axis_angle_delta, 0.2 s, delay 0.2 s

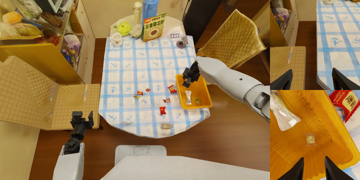R 611 -317 101, 0 -1 -100, 52 85 -1, 31. L 348 344 188, 89 0 -47, 0 -100 0, 61. Base. Head 0 66. Camera 161 59 959, 40 0 -92, 0 -100 0

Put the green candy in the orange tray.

right position: -1.4 5.2 1.0; rotation: 0.24 -0.50 -0.83 0.8; gripper: 5.7
left position: 0.0 0.0 0.0; rotation: 0.67 -0.59 -0.45 0.1; gripper: 6.1
base: 0.0 0.0 0.0
